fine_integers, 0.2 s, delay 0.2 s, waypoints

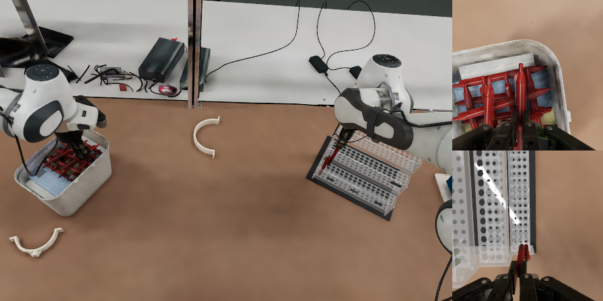R 638 -480 211, -3 -2 -100, -85 52 1, 8. L 606 348 161, 1 0 -100, -69 -72 -1, 9. Camera -10 -6 1097, 57 -9 -82, -3 -100 9
63836,-48011,21079,15140,-27107,102,850,60577,34751,16088,-29127,11637,-73,869

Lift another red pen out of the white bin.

63714,-49060,21299,15289,-27203,85,27,60615,34593,16184,-29151,11702,-35,12
